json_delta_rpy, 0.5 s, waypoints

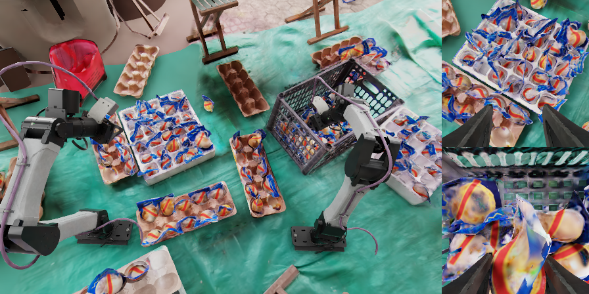R 459 -421 116, 35 23 -91, 53 -85 -2, 44. L 288 337 294, 53 -32 -78, -52 -86 0, 46. Camera -132 -14 966, 47 -1 -88, 3 -100 2

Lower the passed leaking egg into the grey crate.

{"right": {"position": {"x": 0.9, "y": -0.2, "z": -31.0}, "rotation": {"roll": -1.7, "pitch": 2.7, "yaw": -2.4}, "grip": 0.44}, "left": {"position": {"x": -4.9, "y": 4.2, "z": -2.9}, "rotation": {"roll": 0.7, "pitch": 1.4, "yaw": 1.0}, "grip": 0.53}}
